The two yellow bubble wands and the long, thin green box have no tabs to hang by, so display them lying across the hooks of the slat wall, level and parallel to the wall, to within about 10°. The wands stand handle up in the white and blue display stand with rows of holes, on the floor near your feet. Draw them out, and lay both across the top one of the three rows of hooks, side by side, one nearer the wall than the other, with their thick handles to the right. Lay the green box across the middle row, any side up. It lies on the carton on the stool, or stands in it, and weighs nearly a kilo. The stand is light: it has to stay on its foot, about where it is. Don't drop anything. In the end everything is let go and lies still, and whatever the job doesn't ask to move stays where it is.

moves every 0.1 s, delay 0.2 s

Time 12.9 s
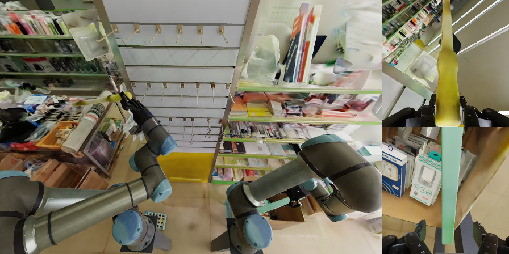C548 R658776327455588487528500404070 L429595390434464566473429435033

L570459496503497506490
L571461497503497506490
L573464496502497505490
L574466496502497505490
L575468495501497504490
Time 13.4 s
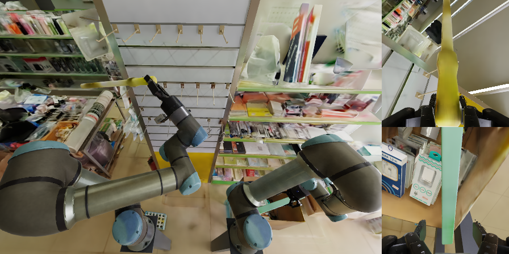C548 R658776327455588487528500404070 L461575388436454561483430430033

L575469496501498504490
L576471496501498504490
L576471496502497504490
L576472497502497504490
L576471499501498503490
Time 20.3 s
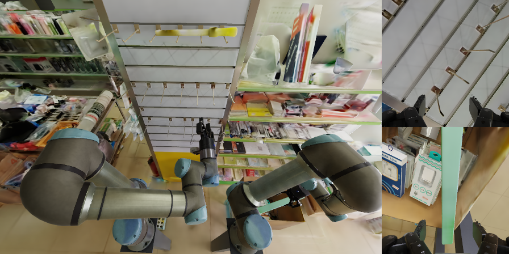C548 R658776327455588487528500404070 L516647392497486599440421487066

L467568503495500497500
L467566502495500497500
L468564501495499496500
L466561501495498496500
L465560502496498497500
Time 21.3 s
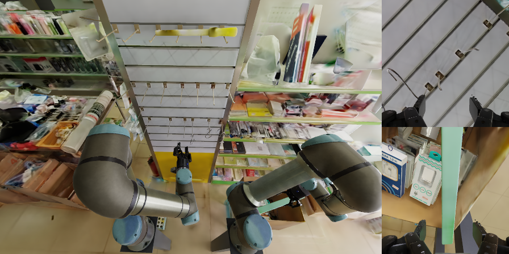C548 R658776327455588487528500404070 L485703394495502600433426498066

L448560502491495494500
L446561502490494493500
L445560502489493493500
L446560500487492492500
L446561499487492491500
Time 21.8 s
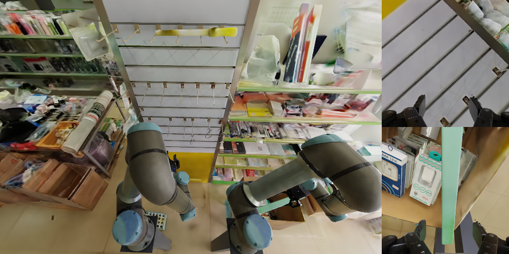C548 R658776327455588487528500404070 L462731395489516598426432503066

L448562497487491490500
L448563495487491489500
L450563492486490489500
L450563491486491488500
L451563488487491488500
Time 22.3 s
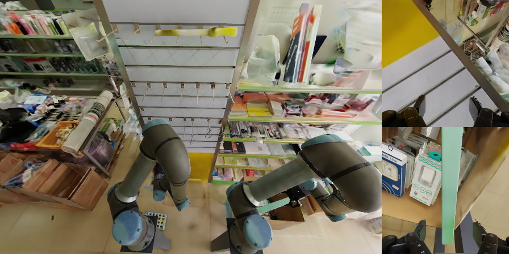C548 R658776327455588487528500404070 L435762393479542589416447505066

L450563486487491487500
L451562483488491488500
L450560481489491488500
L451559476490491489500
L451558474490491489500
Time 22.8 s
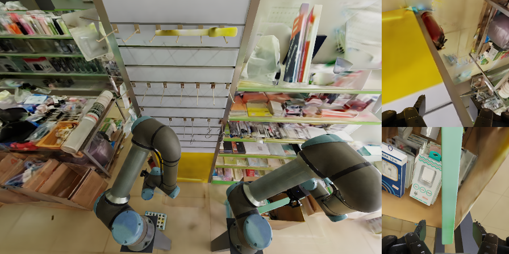C548 R658776327455588487528500404070 L415789387478561576407463502066

L453558471492492489500
L454558470493492488500
L457560467495491489500
L459561467496490489500
L464564466497490491500
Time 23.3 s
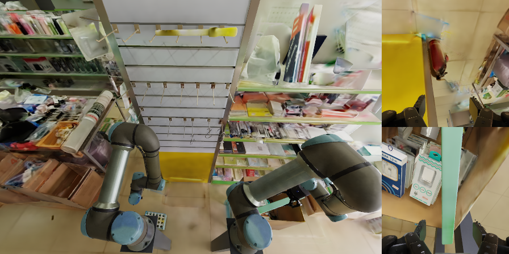C548 R658776327455588487528500404070 L393816375481575564402481494066

L466565467498490491500
L472568468499491493500
L475569469500490493500
L481572470500490495500
L484573470500489496500
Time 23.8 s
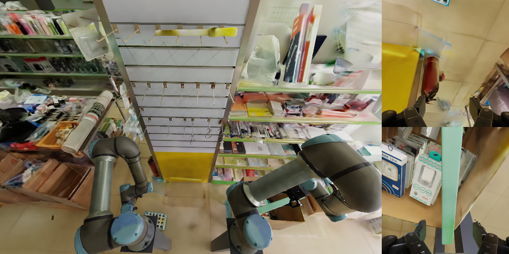C548 R658776327455588487528500404070 L377846359483580558402494479066

L489574470500490497500
L491574470501490498500
L494574471501491498500
L496574470500491499500
L499574470500492499500
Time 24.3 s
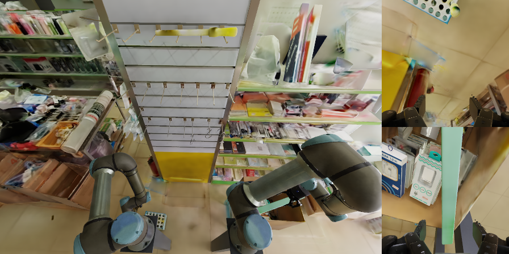C548 R658776327455588487528500404070 L371880346478581555407500464066

L500575470500492500500
L500570476500493500500
L500565480500494501500
L500550489
L500539494
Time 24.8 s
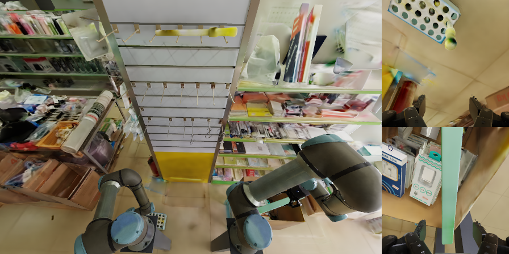C548 R658776327455588487528500404070 L370917332472581552412500452066

L499519499
L499508499
hold
hold
hold
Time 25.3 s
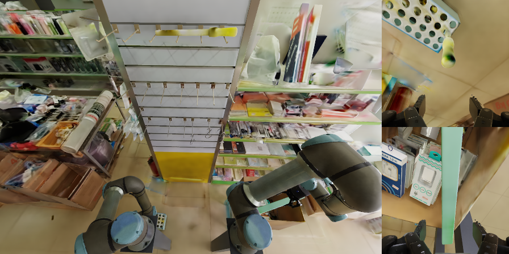C548 R658776327455588487528500404070 L371927330471581552413500451066

hold
hold
L499500502
L499500502
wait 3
L499514501502500501500
L498528502505500503500
L496548502509500505500
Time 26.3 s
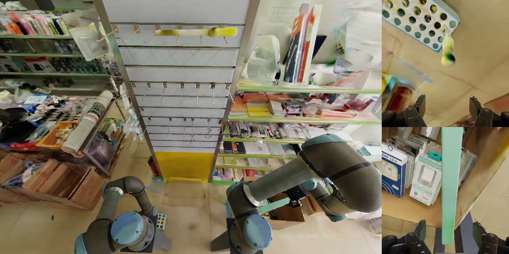C548 R658776327455588487528500404070 L370928331471580552413500451066

L496556501510500506500
L496557501508500504500
L499552499504500503500
L500540499
L501532498
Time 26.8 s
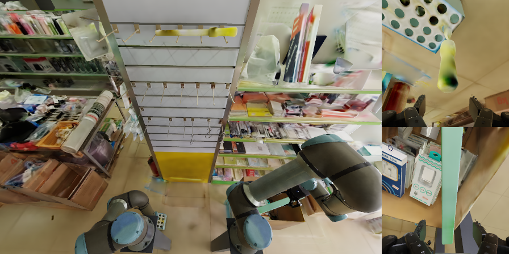C548 R658776327455588487528500404070 L368949334465571562413500451066

L501516497
L501507497
L501501497
hold
hold
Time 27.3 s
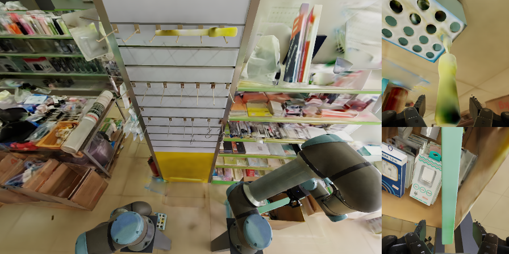C548 R658776327455588487528500404070 L368959333465570562413500451066

L502501497
L501501497
L501500498
hold
hold
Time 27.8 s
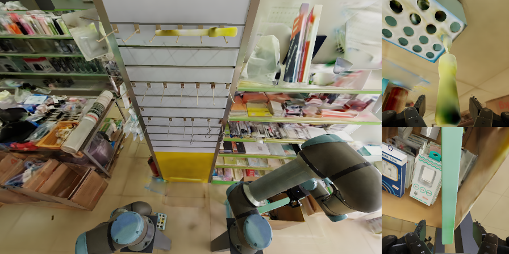C548 R658776327455588487528500404070 L368959333465570562413500451066

L499500502
L499500502
hold
hold
hold
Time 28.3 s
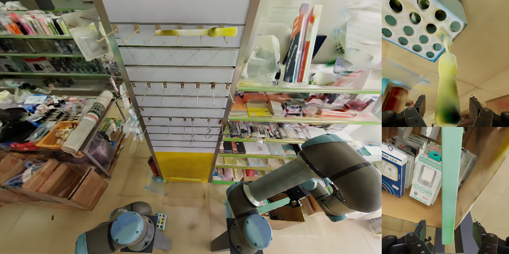C548 R658776327455588487528500404070 L368959334465570562413500451066

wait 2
L500500499500500500460
L500499500500500500460
L500499500500500500460
L500499501500500500460
L499499502501500500468
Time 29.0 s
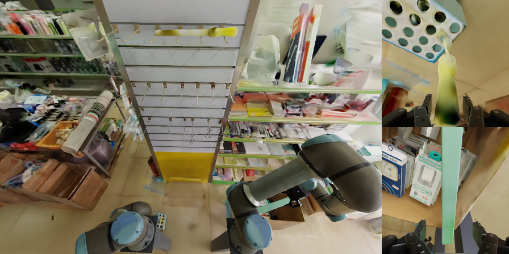C548 R658776327455588487528500404070 L368959333465570562413500451032

L499499502501500500469
L500490502501500500469
L500481500500500500469
L500462500
L499451501
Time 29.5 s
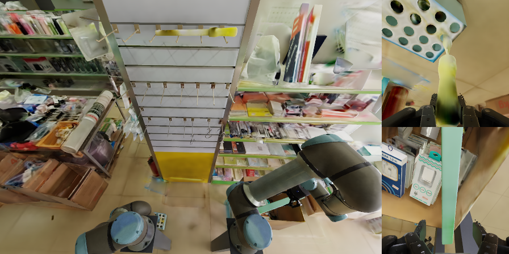C548 R658776327455588487528500404070 L368957333465570562413500451031

L500438501
L499435502
L500432501
L499432502
L500441501
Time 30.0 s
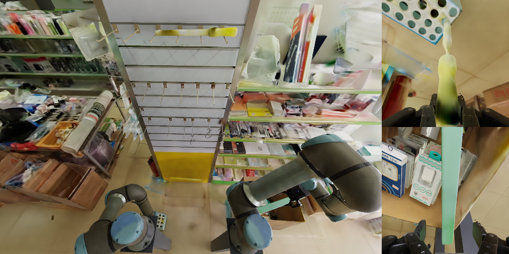C548 R658776327455588487528500404070 L368932333465570562413500451031

L499450501
L500473500
L500488500
hold
hold
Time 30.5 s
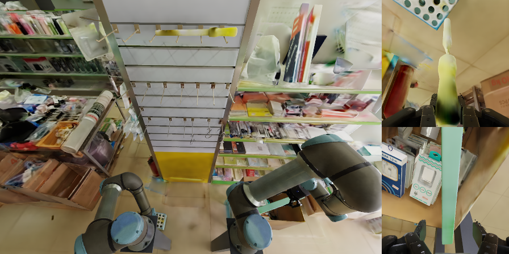C548 R658776327455588487528500404070 L368910333465570562413500451031

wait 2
L499485501
L498469503
L492447512499501503490
L488437518499501505490
L484429524499502508490
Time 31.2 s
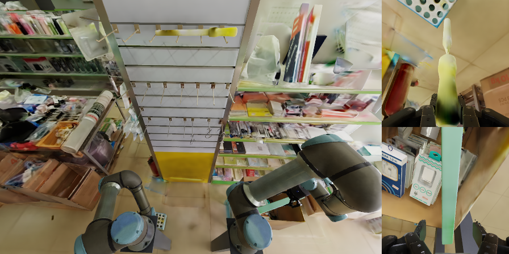C548 R658776327455588487528500404070 L367903334465570562413500451031

L483427526500502509490
L482426528499502510490
L482425529499502510490
L483425529499502511490
L484425528499502512490
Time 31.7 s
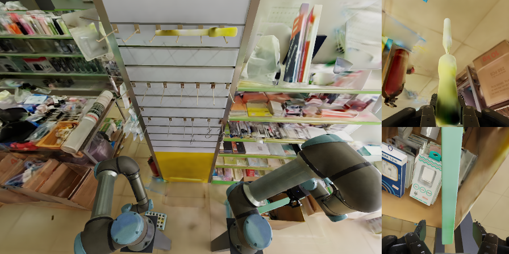C548 R658776327455588487528500404070 L360867345457565562413486453031

L486425527499501513490
L487424526499501513490
L489423525499501514490
L491422525499501514490
L494422524499500515490
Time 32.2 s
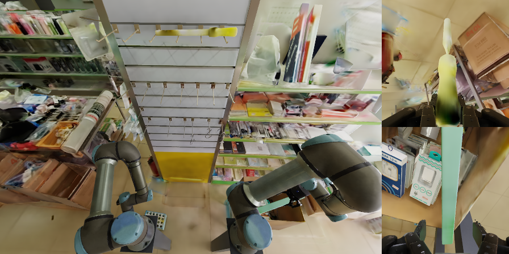C548 R658776327455588487528500404070 L354836356447558562416470455031

L495422524500500515490
L497422524501500515490
L499422524501500515490
L502422524501499515490
L503422524501499516490
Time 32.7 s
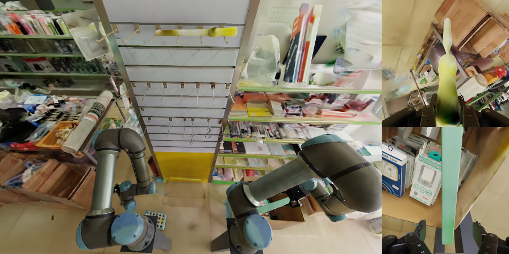C548 R658776327455588487528500404070 L351800367435544562425451456031

L505422524502499515490
L507422523503499515490
L509422523503499514490
L509422522503498514490
L510422521502498513490
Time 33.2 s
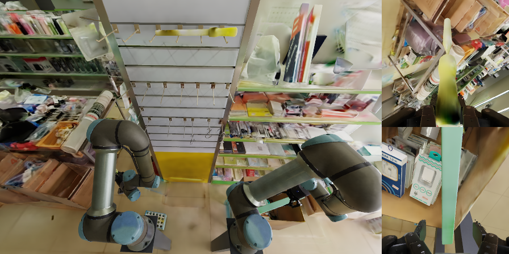C548 R658776327455588487528500404070 L354764378425525562440436453031

L511422520502498513490
L512422517502498513490
L512422516502497512490
L513421513502497511490
L513420512501497510490
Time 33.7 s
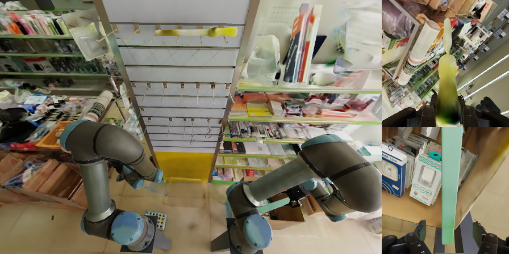C548 R658776327455588487528500404070 L358728387420506560456426448031

L515421508501498509490
L516421506501498509490
L520422505501499509490
L521422503500499509490
L525425501500501507490
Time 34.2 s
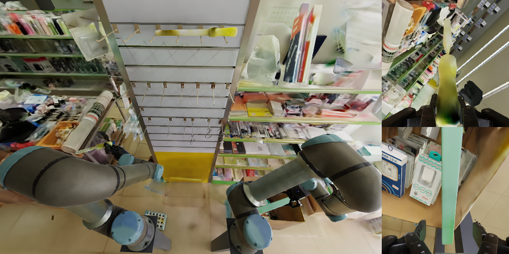C548 R658776327455588487528500404070 L365691391418492556470422445031

L527427500501502507490
L530431500501503507490
L531434500501504507490
L534437499501505507490
L536437499502505507490
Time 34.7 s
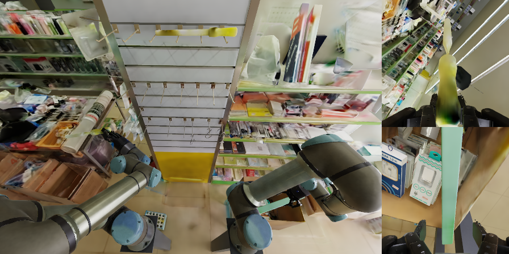C548 R658776327455588487528500404070 L379655391421480559480419445031

L539438498502505507490
L540438497503505507490
L543437497503504507490
L545435497504504507490
L549436497504503507490
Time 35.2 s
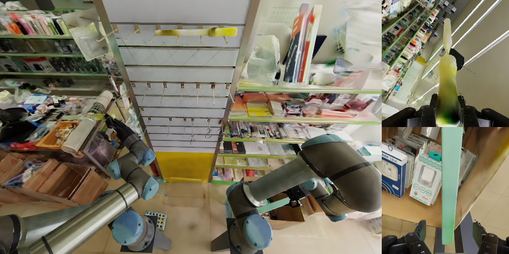C548 R658776327455588487528500404070 L395629390428471563484419444031

L551437497505503507490
L555441498504501506490
L557443498504500505490
L561447498504499504490
L563450498504499504490
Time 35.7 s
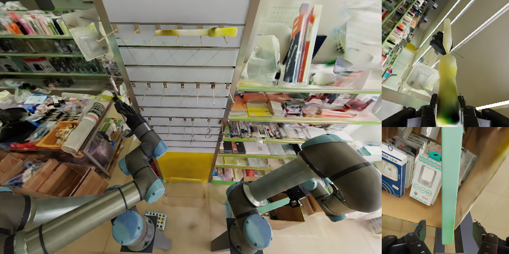C548 R658776327455588487528500404070 L418601389435459564490421439031

L566455498503498503490
L567457498503498502490
L570461498502497501490
L571464497502498501490
L573468497501497500490
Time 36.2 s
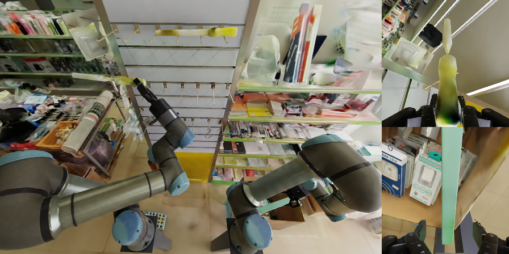C548 R658776327455588487528500404070 L448579388435453560495424435031

L573469496
L574471496501497499490
L574472496501497500490
L575473496500497499490
L576473496499497499490
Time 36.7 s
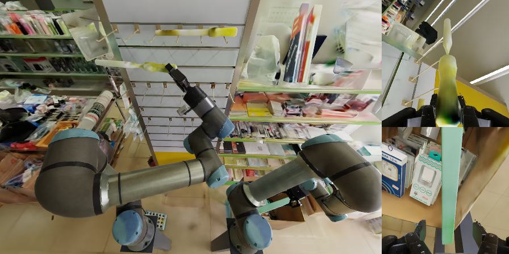C548 R658776327455588487528500404070 L482564386433452556497426433031

L576474497499497498490
L576475499499497499490
L571475503
L567475505499498499490
L556475514
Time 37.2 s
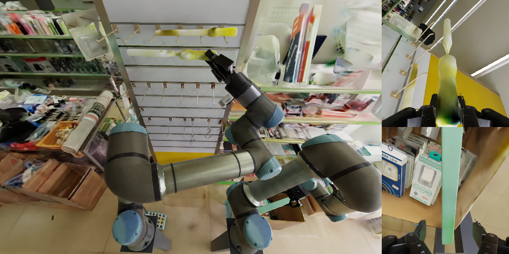C548 R658776327455588487528500404070 L517552385429454554498425434031

L548475520499499498490
L529475534
L517476543
L505484549
L503490548
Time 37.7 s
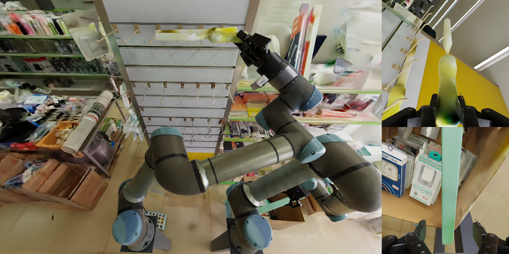C548 R658776327455588487528500404070 L539540394428456553498424434031

L500500544
L500505540
L500513529
L500517520
L500519510
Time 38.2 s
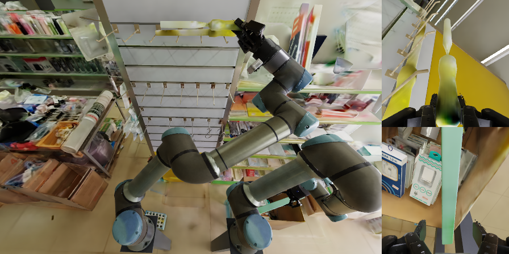C548 R658776327455588487528500404070 L540538414428456553498424434031

L500518504
L498509500
L498502499
L498498500
L498498500
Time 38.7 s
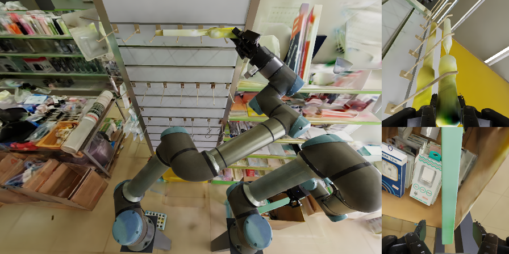C548 R658776327455588487528500404070 L541545418428456553498424435031

L498498500
L498498500
L499499499
L499499499
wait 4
L500503500
L500506499
L500506499
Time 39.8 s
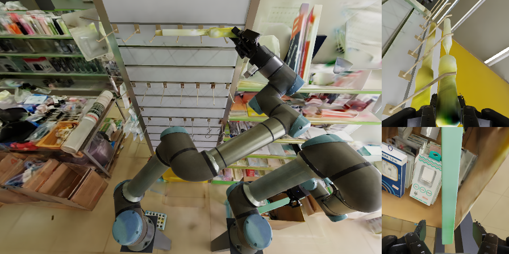C548 R658776327455588487528500404070 L540545418428456553498424434031

L500505499
L500503499500499500522
L500502499500499500522
L501501499500500500522
L503503500500500501514
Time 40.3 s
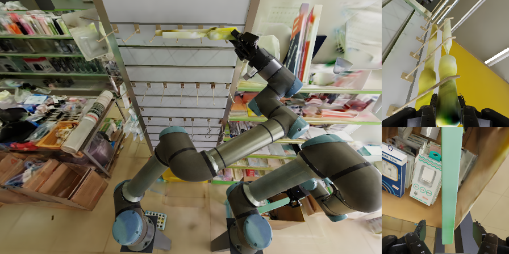C548 R658776327455588487528500404070 L540547417427456553498424434034

L505510492
L505514483
L504516464500501500500
L500512450499503500500
L489503436498506501500
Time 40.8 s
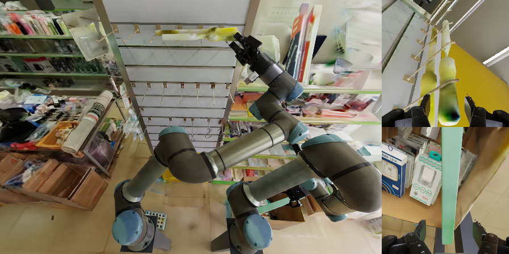C548 R658776327455588487528500404070 L542551413428455553499424434053

L481495432498508502500
L463492438498509502500
L451493446498509502500
L433502467498504501500
L426508482
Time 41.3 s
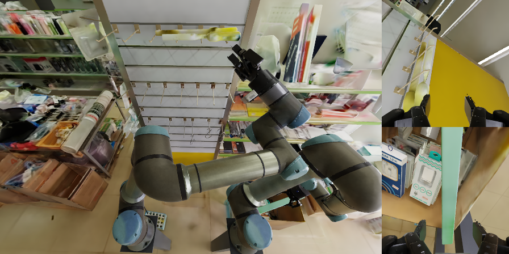C548 R658776327455588487528500404070 L533551386435455561494423437053

L420514499500494499500
L420515504501492498500
L420516506502490498500
L420516504502492498500
L419515499501493498500
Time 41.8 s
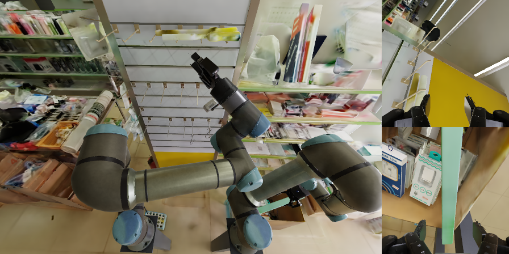C548 R658776327455588487528500404070 L498556381432456559496422437053

L419515495500494498500
L420516491499496499500
L421517490499496499500
L421518490499496499500
L421519491499495498500
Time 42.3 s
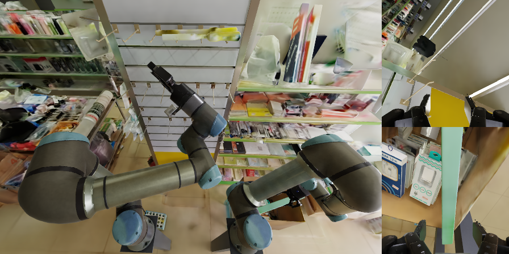C548 R658776327455588487528500404070 L461563379426457552500423437053

L421520490499495498500
L422520489499494498500
L422520487499493498500
L422521486499493497500
L423523483499493496500
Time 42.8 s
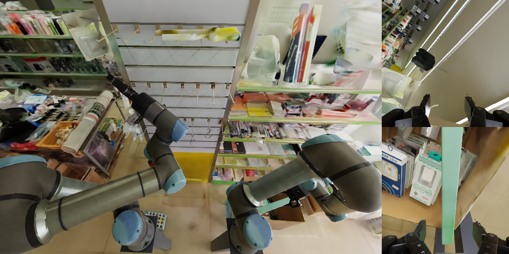C548 R658776327455588487528500404070 L424572375421460546504422438053

L424524481498494496500
L430524479497494496500
L434523478497494496500
L449519481498494496500
L459515484498495497500
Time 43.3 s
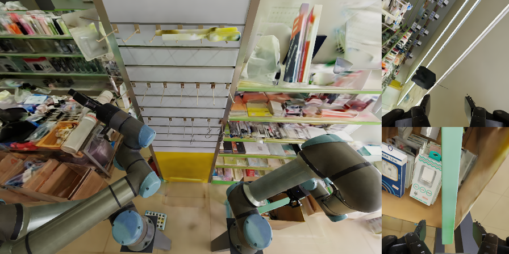C548 R658776327455588487528500404070 L390583367414466539505419441053

L480508492
L491503496
hold
hold
R501513499
